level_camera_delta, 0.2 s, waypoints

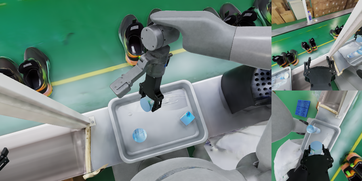R 44 735 125, -8 85 -53, -63 37 68, 49. L -380 602 -29, 6 58 81, 99 3 -10, 70. Camera 942, 0 98 22, 100 0 0

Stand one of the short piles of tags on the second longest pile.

R480500460483494517483
